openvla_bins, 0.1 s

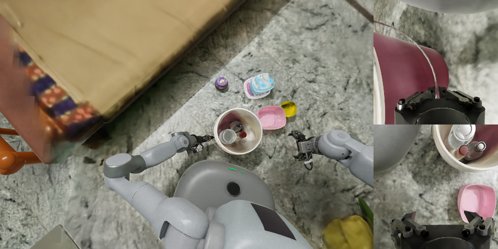R 509 104 952, 1 12 99, -17 -98 12, 95. L 164 80 1211, 70 -6 71, -68 24 69, 7. Camera 1305, -1 -12 -99

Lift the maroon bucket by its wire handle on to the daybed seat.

128 128 128 128 128 128 255 125 128 123 128 128 128 11
